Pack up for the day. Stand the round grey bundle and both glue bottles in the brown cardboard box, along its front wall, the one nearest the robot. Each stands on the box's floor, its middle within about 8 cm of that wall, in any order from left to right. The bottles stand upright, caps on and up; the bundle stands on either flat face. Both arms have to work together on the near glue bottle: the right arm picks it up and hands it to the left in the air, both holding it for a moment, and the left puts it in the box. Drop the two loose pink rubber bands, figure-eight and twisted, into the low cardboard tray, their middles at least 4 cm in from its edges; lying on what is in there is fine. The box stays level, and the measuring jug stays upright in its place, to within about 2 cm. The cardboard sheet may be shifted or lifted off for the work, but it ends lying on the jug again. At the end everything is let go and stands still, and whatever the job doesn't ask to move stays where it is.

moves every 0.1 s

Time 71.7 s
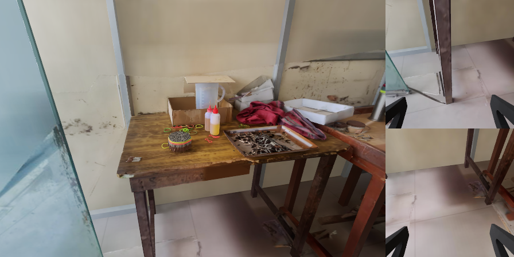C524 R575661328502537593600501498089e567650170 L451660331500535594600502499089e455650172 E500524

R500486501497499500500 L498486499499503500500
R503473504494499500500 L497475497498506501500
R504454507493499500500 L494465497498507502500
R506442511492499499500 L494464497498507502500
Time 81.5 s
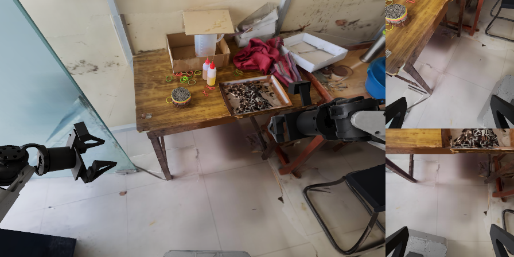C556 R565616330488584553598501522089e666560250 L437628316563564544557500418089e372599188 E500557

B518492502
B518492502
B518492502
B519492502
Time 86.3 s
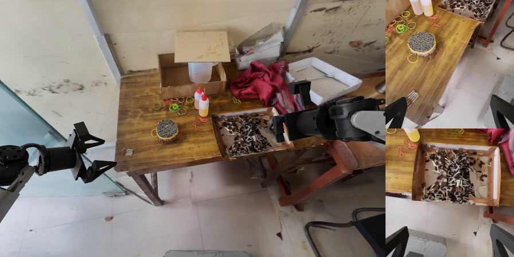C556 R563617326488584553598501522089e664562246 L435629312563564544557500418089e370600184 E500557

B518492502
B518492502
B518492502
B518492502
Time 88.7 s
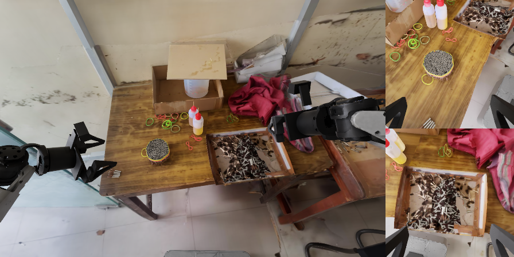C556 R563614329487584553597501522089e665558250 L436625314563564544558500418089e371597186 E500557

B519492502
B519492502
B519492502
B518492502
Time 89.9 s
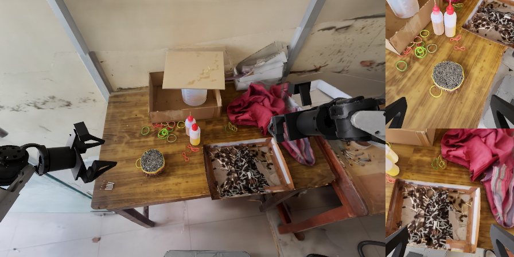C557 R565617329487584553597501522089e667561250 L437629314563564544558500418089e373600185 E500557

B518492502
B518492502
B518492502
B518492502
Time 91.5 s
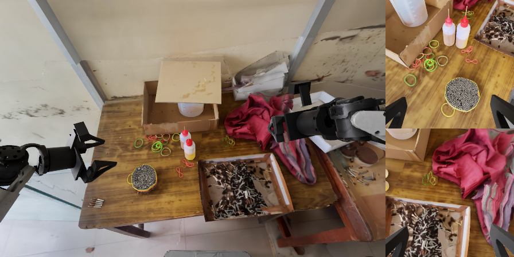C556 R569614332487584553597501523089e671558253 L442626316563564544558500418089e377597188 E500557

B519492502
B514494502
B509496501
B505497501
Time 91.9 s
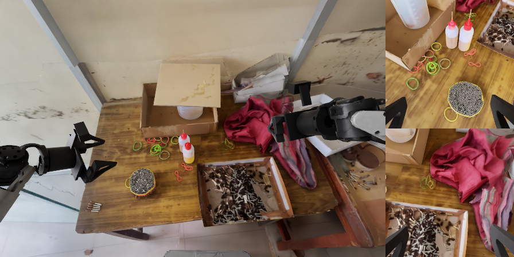C557 R565617327487584553597501522089e667561248 L437629312563564544558500418089e373600184 E500557

hold
hold
hold
hold
R491509500503498502480 L509504501500503501479
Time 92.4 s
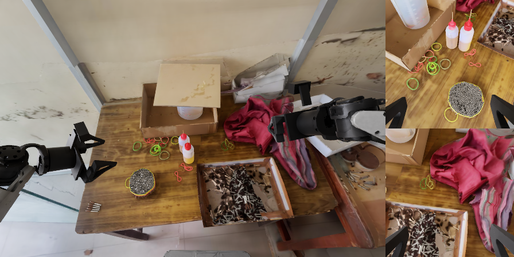C557 R565617328487583554597501523084e667562249 L438629312563564544557500418084e373600185 E500557

R482517499505495503480 L518506502500507501479
R476527495505492504490 L525507503500509501489
R471531492504491504500 L524505505501509502500
R473528494505492504500 L522504506501509502500
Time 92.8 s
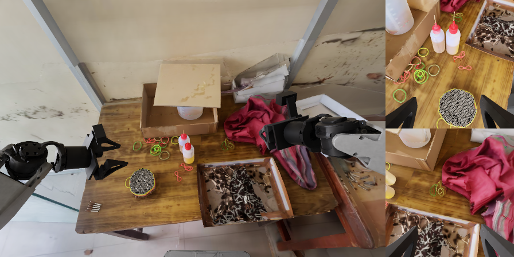C557 R556625327477577559595503532068e666566250 L448632312567565535547499412067e370598192 E500557

R472528494506491505500e493529502 L524505506501509502500
R473529495506491504500e492533500 L523504507501509502500
R481523496504494503500e494528498 L514501507502506502500
R477530493504493504500e492528500 L512500508502505502500
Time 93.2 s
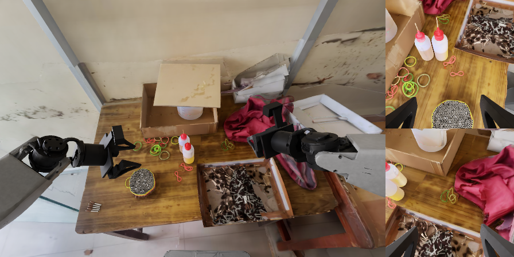C557 R548632327468571563591504542068e664574250 L457634312570566528537500407067e368596201 E500557

R482523493501495503500 L510502506501504501500
R491513495499498501500 L508502504501503501500
R486515497503496502500 L510502505501504501500
R489509501504496502500 L511504504501505501500
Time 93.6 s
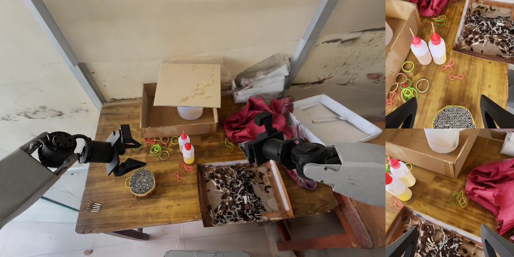C557 R543637326463568564588504547068e662579251 L461636313570567524532500405067e368597206 E500557

R483518497503495503500e493521498 L516504504501506501500
R487515495502496502500e495520496 L512503504501504501500
R480523494504494503500e492524498 L515501507501505500500
R485519494501496503500 L512503504500505500500
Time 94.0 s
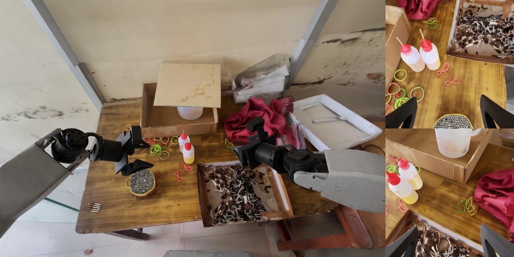C557 R538641326457563565585504552068e660584251 L466637313571568519525500403067e370600211 E500557

R491512496500498501500 L508501506
R486514497503496502500 L514503505501505501500
R477520499506493504500 L522508504500508502500
R483518498503495503500 L519504505501506501500
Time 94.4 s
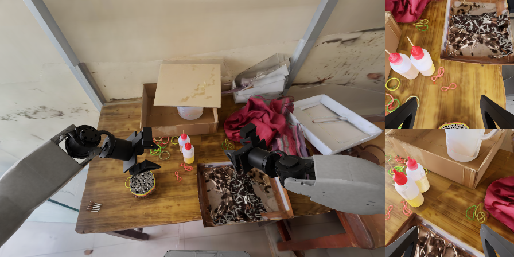C557 R532648325451559564581504558068e657589252 L474640313572569511516500401067e373604217 E500557

R480522493502494503500e490523497 L521501508501506500500
R485513496503495503500e493520495 L514502505501505501500
R482522497505495503500 L507500506
R474529492505492504500 L501501502
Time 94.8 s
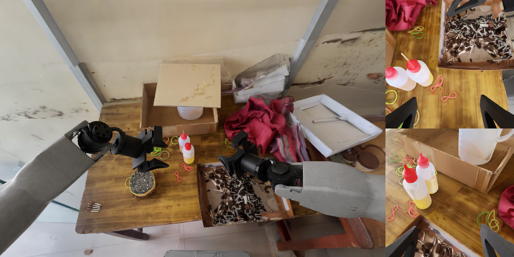C557 R526654324444553564576503564068e654595251 L479640314572569508511500401067e376608222 E500557

R471529493505491504500 L499502501
R479519496503494503500e487522499 L499502500
R483515498503496503500e489521496 L499502501
R484516496503496503500 L499502501
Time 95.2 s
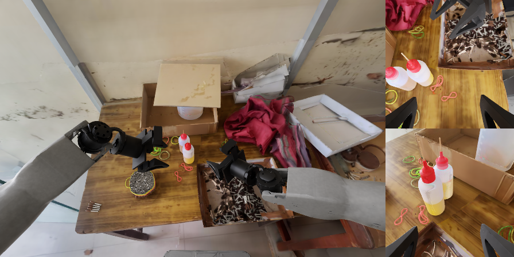C557 R517660324436546562570502571068e649603252 L479640314572569508511501401067e376608222 E500557

R486520494502496502500
R488514496502496502500
R489508498502497502500
R492507499502498501500e494511496
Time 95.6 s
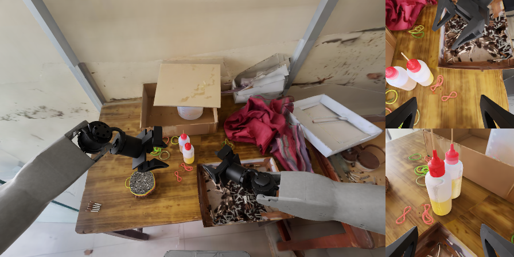C557 R513665323432543560567501574068e646606253 L478640314572569508511501401067e376608222 E500557

R492507498502498501500e494512495
R493510496500498501500
R493509496500498501500
R493506499502498501500
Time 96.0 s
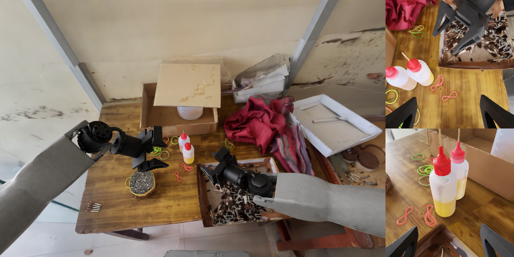C557 R511667323431541559565501576068e644609252 L478640315572569508511501401067e376608222 E500557

R495505498
R497504497
R499502498
R499501499
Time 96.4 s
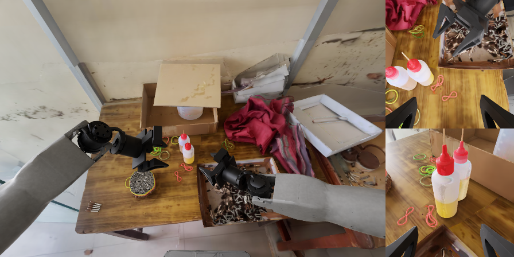C557 R510668322430540559565500576068e644609252 L478640315572569508511501401067e376608222 E500557

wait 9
R493508505
R486515510
R478521515
R473522516
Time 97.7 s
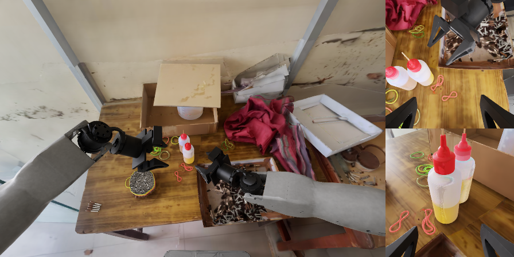C557 R506672326430540559565500576068e639613255 L478640315572569508511501401067e376608222 E500557

R476520514
R475515516e474519507
R473513519e471519508
R482509514
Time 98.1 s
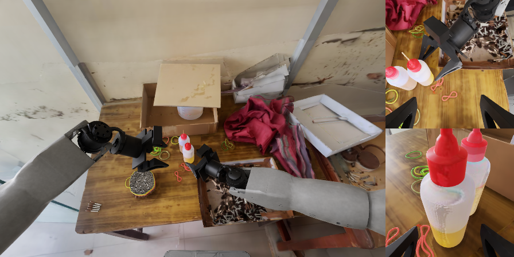C557 R496680333430540559565501576068e628620259 L478640315572569508511501401067e376608222 E500557

R486505509
R489501508
R496502509
R500502505
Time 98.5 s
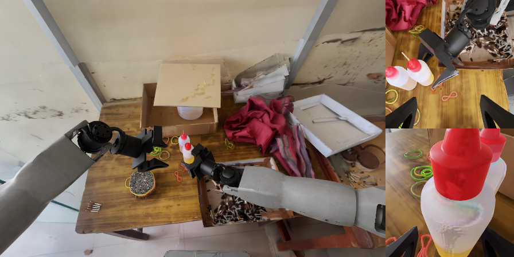C557 R492682334430541558564501577068e624622260 L478640315572569508511501401067e376608222 E500557

R500500502499500500463
R499500503499500500463
R500500503500500500477
R500499503500500500489
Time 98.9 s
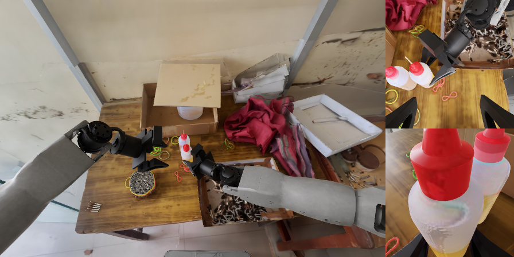C557 R492682334429541558564502577043e624622260 L478640315572569508511501401067e376608222 E500557

R501499503500500500490
R501499503500500500490
R501488503
R501477502
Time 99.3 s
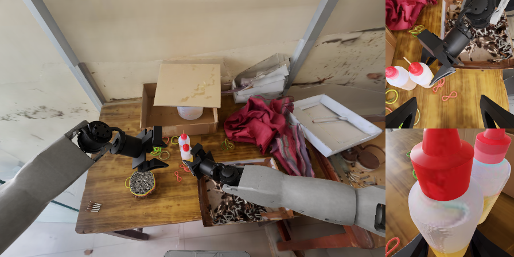C557 R491680333429542557563502578042e624621261 L478640315572569508511501401067e376608222 E500557

R500463498501495501490
R502458496501491500490
R505469493501486500490e518484503
R505481492502483500490e515487502
